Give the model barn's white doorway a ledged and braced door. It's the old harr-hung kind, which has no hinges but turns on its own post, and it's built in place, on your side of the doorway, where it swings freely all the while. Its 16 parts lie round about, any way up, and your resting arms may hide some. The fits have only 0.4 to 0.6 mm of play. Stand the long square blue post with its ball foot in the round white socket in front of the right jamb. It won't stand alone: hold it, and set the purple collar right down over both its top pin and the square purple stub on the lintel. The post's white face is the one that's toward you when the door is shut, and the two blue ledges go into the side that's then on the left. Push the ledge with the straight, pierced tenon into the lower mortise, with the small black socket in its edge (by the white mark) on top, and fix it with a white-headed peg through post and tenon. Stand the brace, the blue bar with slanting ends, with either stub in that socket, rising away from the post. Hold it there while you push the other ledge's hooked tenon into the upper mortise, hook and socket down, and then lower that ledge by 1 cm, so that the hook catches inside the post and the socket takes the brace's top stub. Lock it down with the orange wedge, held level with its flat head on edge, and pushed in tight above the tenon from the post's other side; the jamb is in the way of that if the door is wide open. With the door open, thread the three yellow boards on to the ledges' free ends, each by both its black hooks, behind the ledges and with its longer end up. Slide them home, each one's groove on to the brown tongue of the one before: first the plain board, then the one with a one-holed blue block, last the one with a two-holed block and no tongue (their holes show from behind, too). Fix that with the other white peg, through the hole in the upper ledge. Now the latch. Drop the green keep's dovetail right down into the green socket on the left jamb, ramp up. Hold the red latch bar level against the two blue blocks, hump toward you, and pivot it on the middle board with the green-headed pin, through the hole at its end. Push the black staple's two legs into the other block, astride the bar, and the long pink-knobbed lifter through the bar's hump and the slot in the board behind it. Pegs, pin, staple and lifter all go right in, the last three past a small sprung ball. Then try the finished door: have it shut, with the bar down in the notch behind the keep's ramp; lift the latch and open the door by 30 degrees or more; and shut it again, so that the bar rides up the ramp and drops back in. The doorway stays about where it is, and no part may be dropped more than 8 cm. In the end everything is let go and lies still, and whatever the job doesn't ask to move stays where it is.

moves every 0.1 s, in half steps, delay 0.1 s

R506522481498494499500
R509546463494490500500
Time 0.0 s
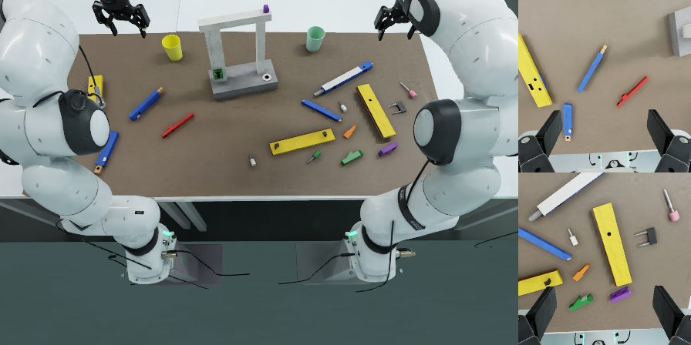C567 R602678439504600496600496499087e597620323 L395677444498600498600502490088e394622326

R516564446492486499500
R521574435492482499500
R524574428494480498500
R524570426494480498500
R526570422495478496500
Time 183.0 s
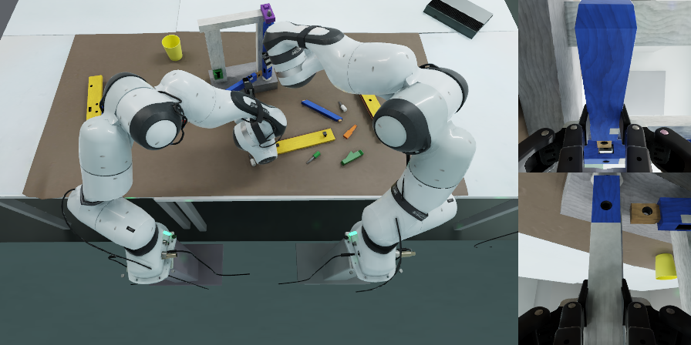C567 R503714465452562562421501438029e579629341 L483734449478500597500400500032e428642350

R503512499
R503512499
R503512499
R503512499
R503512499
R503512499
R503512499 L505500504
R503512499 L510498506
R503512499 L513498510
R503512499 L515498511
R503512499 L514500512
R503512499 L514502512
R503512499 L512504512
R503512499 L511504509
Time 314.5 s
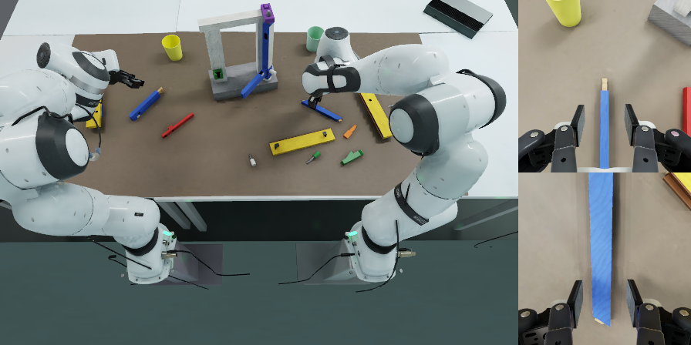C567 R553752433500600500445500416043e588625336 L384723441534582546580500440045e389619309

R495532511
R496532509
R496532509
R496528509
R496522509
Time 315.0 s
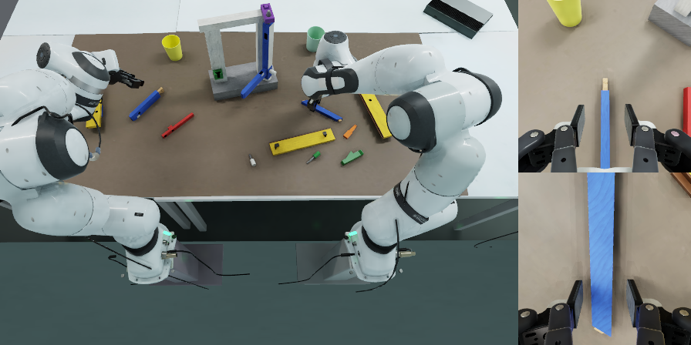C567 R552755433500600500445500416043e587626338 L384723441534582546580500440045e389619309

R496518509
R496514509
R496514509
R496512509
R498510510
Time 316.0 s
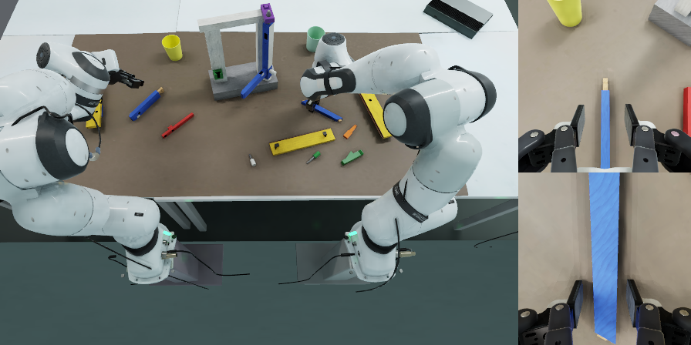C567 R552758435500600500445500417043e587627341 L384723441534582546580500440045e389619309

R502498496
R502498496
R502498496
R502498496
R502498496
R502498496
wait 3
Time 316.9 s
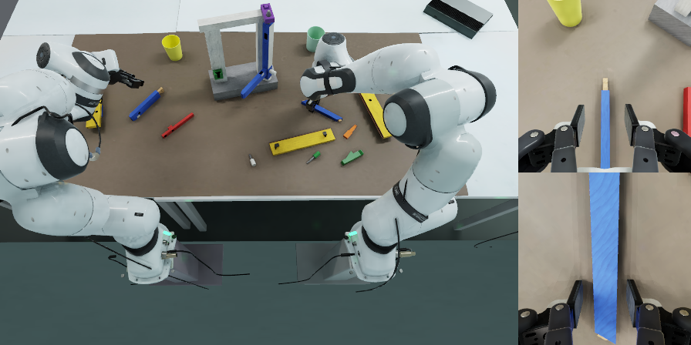C567 R552758434500600499445500417043e587627341 L384723441534582546580500440045e389619309

R501498498500498500460
R501498498500498500460
R501498498502498501460
R499500497500500500474
R502500496500500500479
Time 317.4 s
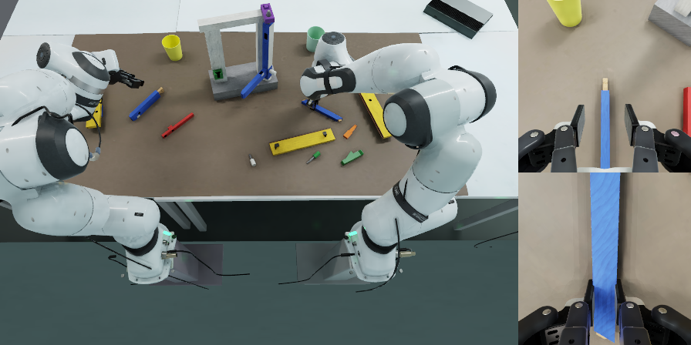C567 R552758435500600500445500417020e587627341 L384723441534582546580500440045e389619309

R502500496500500500479
R501500498500500500479
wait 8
R501472498
R501442498
R497414497501498503490
R492392499500498504490
R461408490499490519490
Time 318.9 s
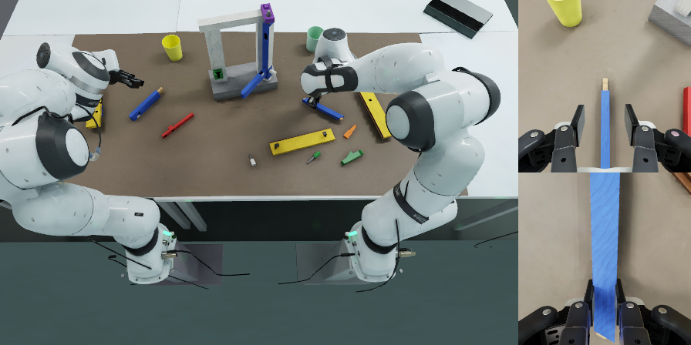C567 R553750434501600499445500417020e587626337 L384723441534582546580500440045e389619309

R430432482498480532490
R432462482496482531490
R422480480496480535490
R414486477497478540490
R430488482497482533490
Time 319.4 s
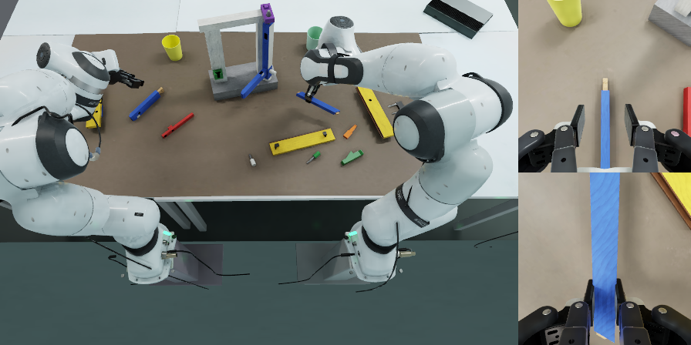C567 R543741431487599498454492412020e588623332 L384723441534582546580500440045e389619309

R426482485500480537490
R418476483503480540490
R434478488503484534490
R429472488506482537490
R420466489508482542490
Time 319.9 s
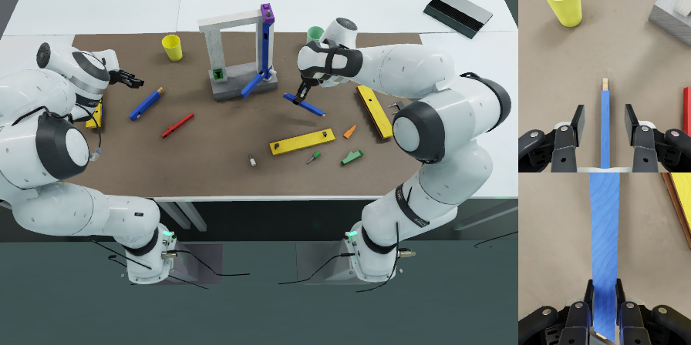C567 R529738428466594494469483407020e588623331 L384723441534582546580500440045e389619309

R438470492510486534490
R436464493513486536490
R429458494515486541490
R417448496521484548490
R416444498525486549490
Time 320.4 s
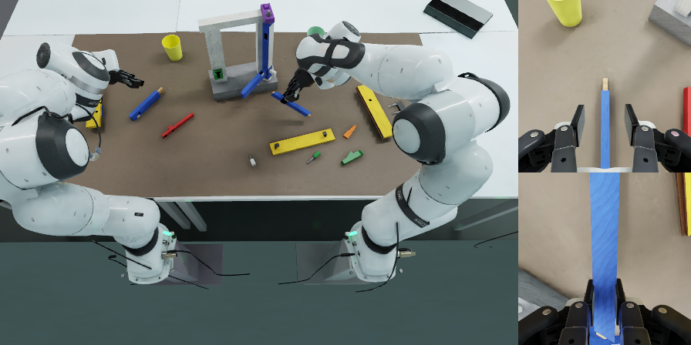C567 R515733426445584494484482403020e587623331 L384723441534582546580500440045e389619309

R421440502528488548490
R424436505532490548490
R430434512535494547490
R433432515537498546490
R440430519539502542490
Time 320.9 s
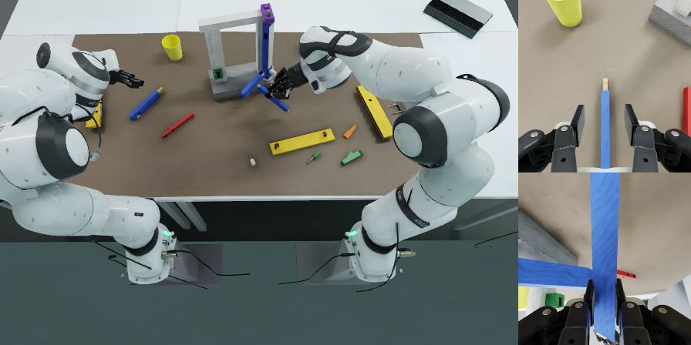C567 R500722426423564501496496400020e587623329 L384723441534582546580500440045e389619309

R444430520541504541490
R451430525543508537490
R454430527544512535490
R462430530545516532490
R467430532546520530490
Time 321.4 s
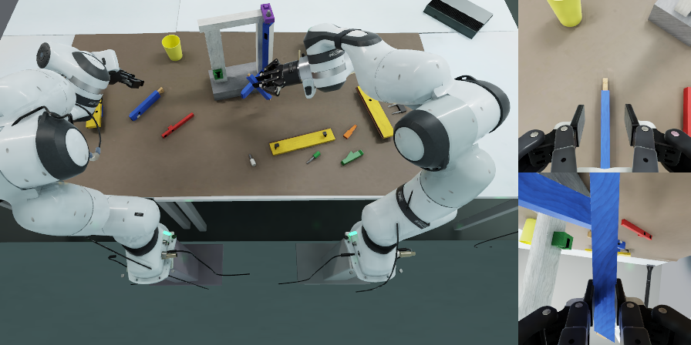C567 R490711429410542513493517402020e587622328 L384723441534582546580500440045e389619309

R475432533548524526490
R482434534547528522490
R490438535546532519490
R496442535543534516490
R504446536543538511490
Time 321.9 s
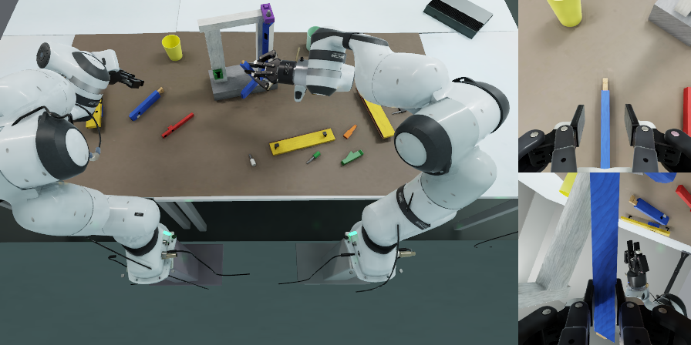C567 R484699436409517537473543414020e586622326 L384723441534582546580500440045e389619309

R511450537540540508490
R514472534537540505490
R516494530532538502490
R514516519522526500490
R510526513513516499490
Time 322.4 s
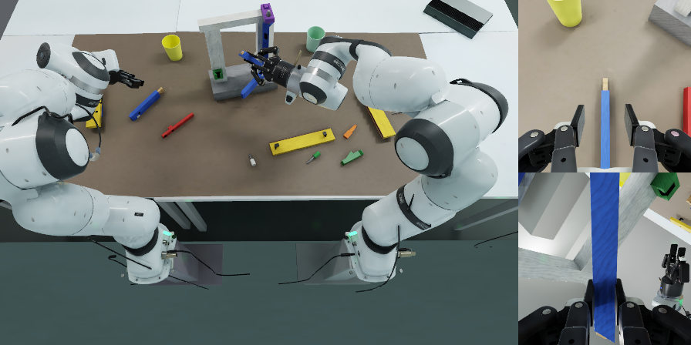C567 R485694441418503557455559433020e585622325 L384723441534582546580500440045e389619309

R505526513506510500490
R502524516506508502490
R501524518503508503490
R501524518503508503490
R503524519503508503490
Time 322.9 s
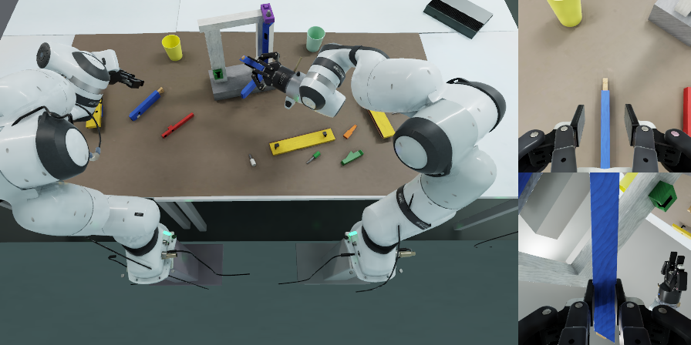C567 R486698440418503558455561434020e585622326 L384723441534582546580500440045e389619309

R503522519503508503490
R505516519503510503490
R506510522503510503490
R507506520504510502490
R505502519504508502490
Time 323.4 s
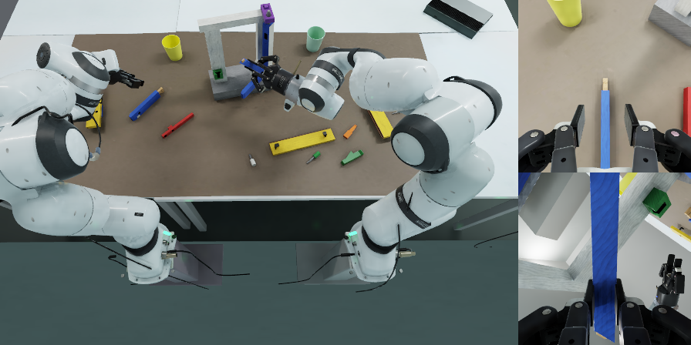C567 R486701440419503558455560434020e584623328 L384723441534582546580500440045e389619309

R505502519504508502490
R505502519503508503490
R504502517503506503490
R501504513
R500504511
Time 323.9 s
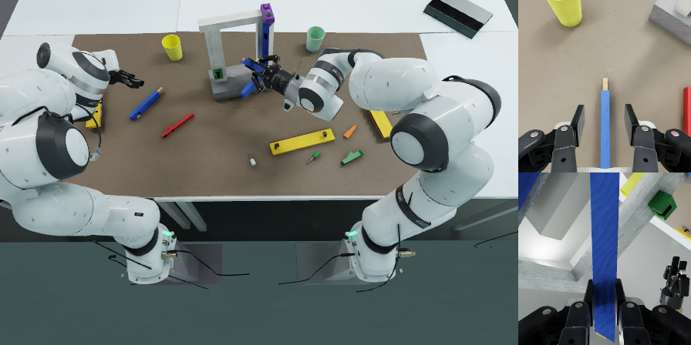C567 R486701442420501560453561436020e584623328 L384723441534582546580500440045e389619309

R499500508
R498496506
R497494503
R496494500
R496498498
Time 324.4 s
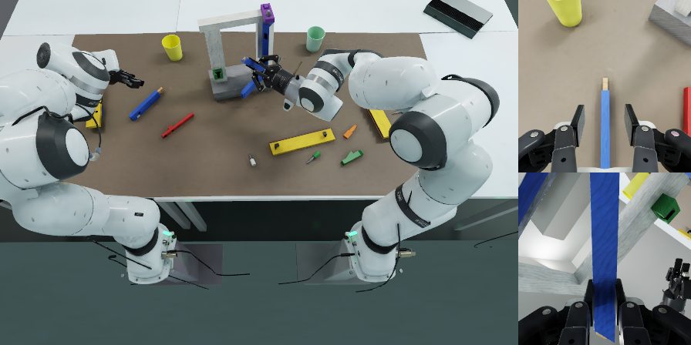C567 R486701443421500561452561437020e584623329 L384723441534582546580500440045e389619309

hold
hold
hold
hold
hold
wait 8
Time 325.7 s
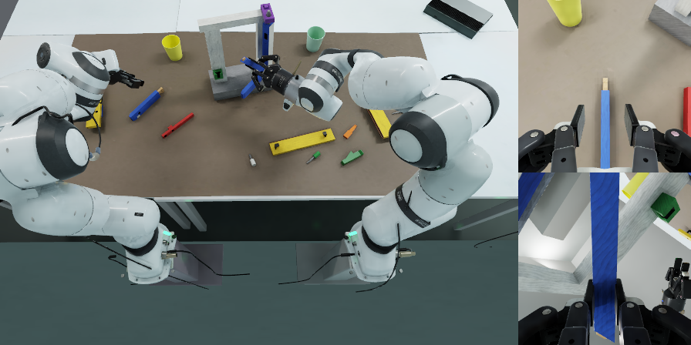C567 R486701443420501561452561437020e584623330 L384723441534582546580500440045e389619309

R500504500
R500510500
R500512500500502500490
R500514500
R500512500
R498508499
R500504500
hold
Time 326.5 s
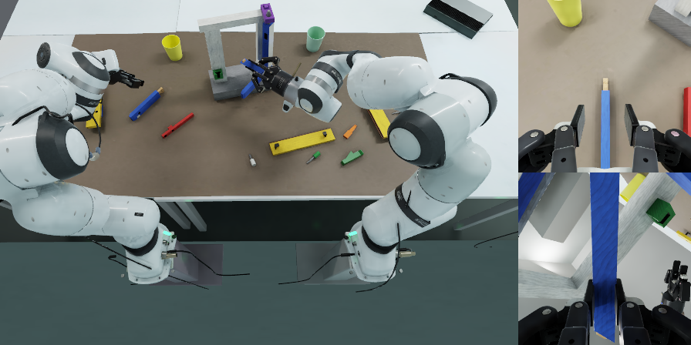C567 R486704443421502561452560436020e584624331 L384723441534582546580500440045e389619309

hold
hold
R498502499
R499506497
R499508497
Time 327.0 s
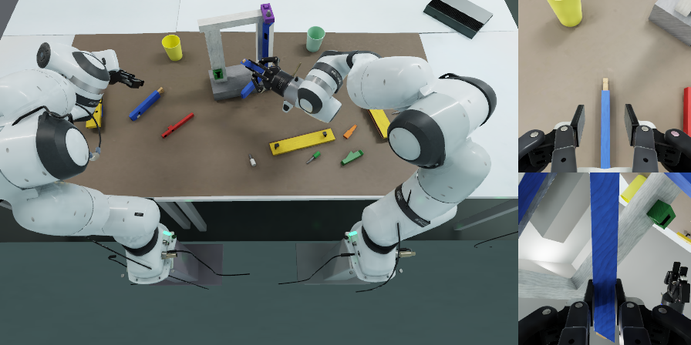C567 R486704443421502562452561437020e584624331 L384723441534582546580500440045e389619309

R499510497
R499510497
R499510497
R501512498
R502516496
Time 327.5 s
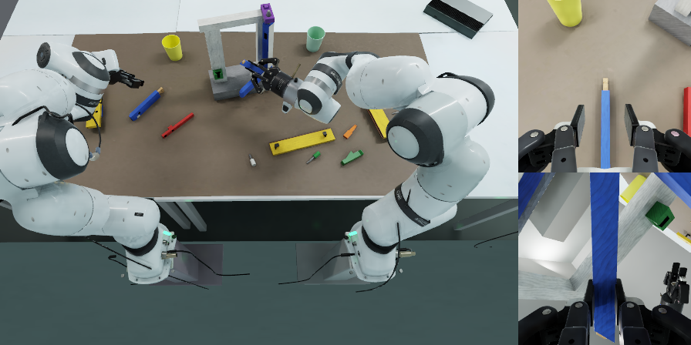C567 R486705443421501561452561437020e583624332 L384723441534582546580500440045e389619309

R503516497
R503512497
R503508497
R505506498
R505504498
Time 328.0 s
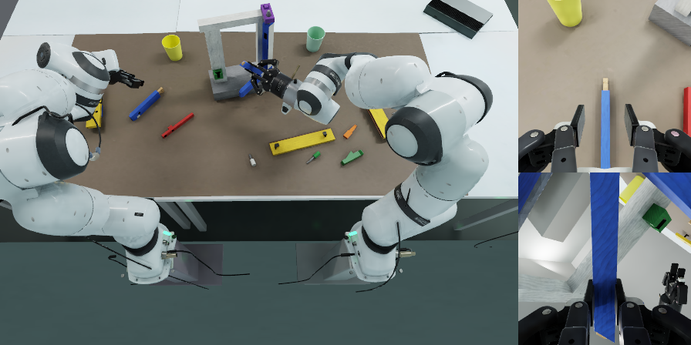C567 R485706443421501561452561437020e583624333 L384723441534582546580500440045e389619309

R505504498
R505504498
R505504498
R504504500
R504504500
R504504500
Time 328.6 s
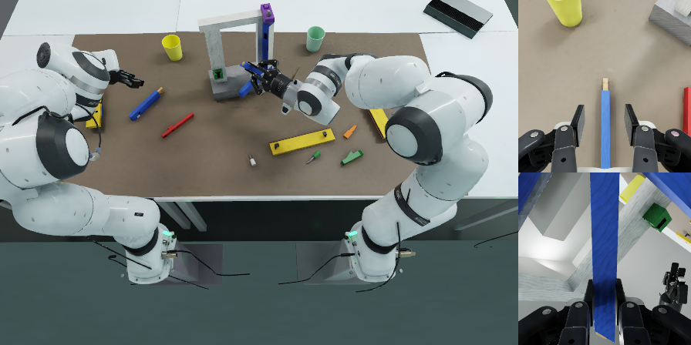C567 R486706443421500561452561437020e583624333 L384723441534582546580500440045e389619310

R504504500
R503504499
R503504499
R501504503501506498490 L500530500
R500502506501510498490 L500554500
R497502507501514498490 L500570500
R497502507499510497490 L502560501
R498504506499506497490 L504554500504502500494
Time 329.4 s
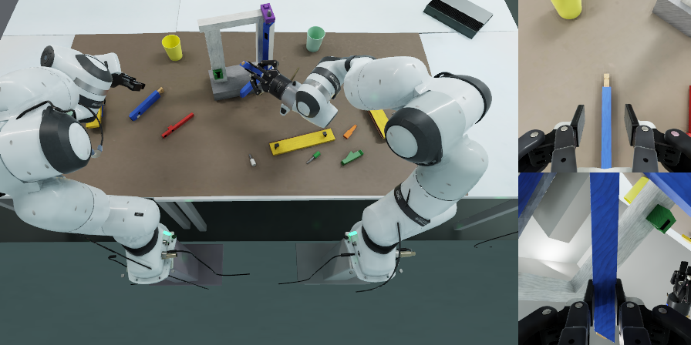C567 R485706443424499565448561440020e583624333 L383730441533583544581499441045e389620314

R498502506 L506544500505500498494
R498502506 L507536499508500497495
R498504506 L505532498507500499500
R498504506 L504528495505502498500
R498504506 L504526495
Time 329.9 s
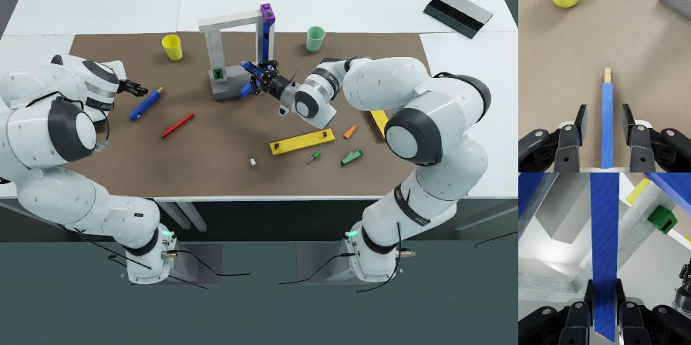C567 R485706443424499566448561441020e583624332 L383737442533583544581499441040e390620320

R500502506 L502522494
R500502506 L503520497505500498500
R500502504 L503520499507500499500
R500502504 L503516499507500499500
R503502503 L503512499
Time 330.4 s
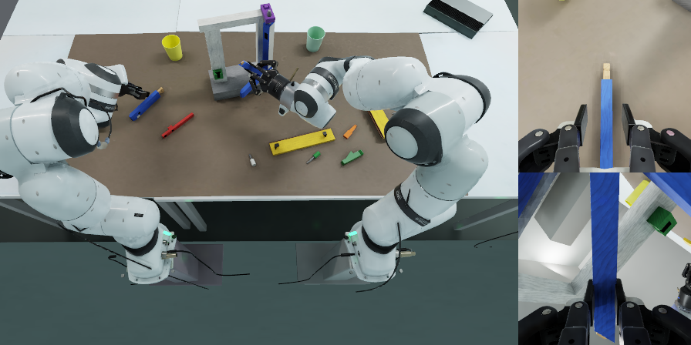C567 R485706443425500566448561441020e582624332 L383741442534583544580499441040e390621322

R503502503 L501506498
R503502503
R503502503
R503502503
R503502503
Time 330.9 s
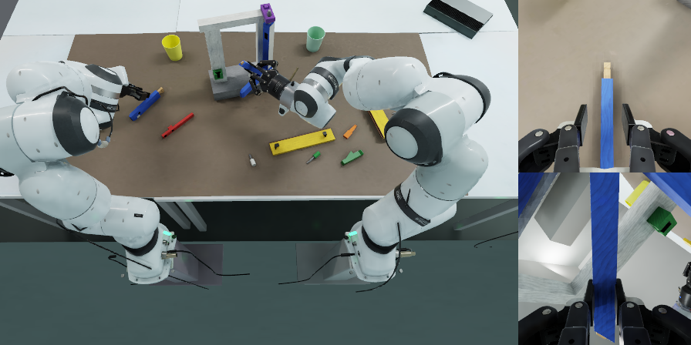C567 R485706443425500566448561441020e582624332 L383742442534582545581499441040e390621323

R503502503 L502502494
R503502503 L502502494
R503502503 L502502494
R503502503 L502500496
R503502503
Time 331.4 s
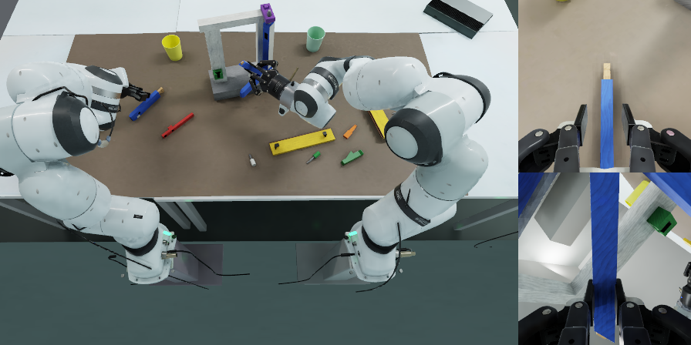C567 R485706443425500566448561441020e582624332 L384742442534582546580500441040e390621323

R503502503
R503502503
R503502503 L501518498
R503502503 L502536496
R503502503 L502550496
R503502503 L500544500
R503502503 L498542504
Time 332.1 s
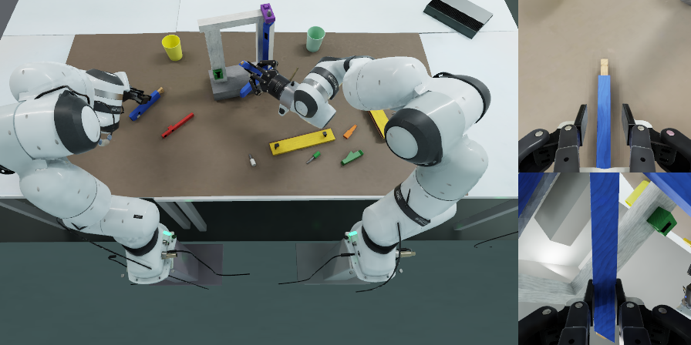C567 R485706443425500566448561441020e582624332 L384747440535581547580500441040e391621325

R503502503 L499534508
R503502503 L498530510
R503502503 L497528512
R503502503 L498524514
R503502503 L498524514
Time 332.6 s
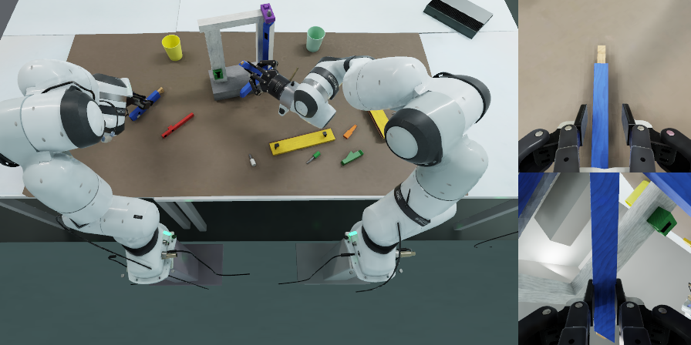C567 R485706443425500566448561441020e582624332 L384752439535581547580500441040e391622329

R503502503 L499522517
R503502503 L499522519
R503502503 L500516520
R503502503 L500510522
R503502503 L500506522
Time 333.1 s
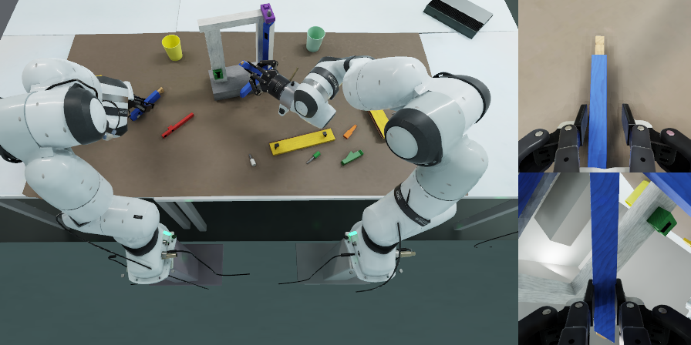C567 R485706443425500566448561441020e582624332 L384755438534582546580500441040e391623331

R503502503 L500504522
R503502503 L500504522
R503502503 L500504522
R503502503 L500504520
R503502503 L501504513
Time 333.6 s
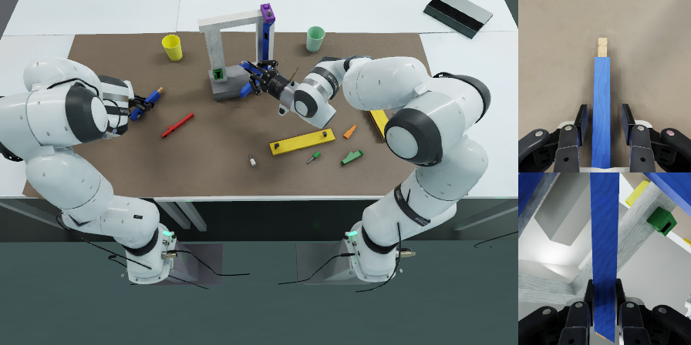C567 R485706443425500566448561441020e582624332 L384755440534582547580500441040e392623332

R503502503 L501504507
R503502503
R503502503
R503502503 L499496497
R503502503 L499494497
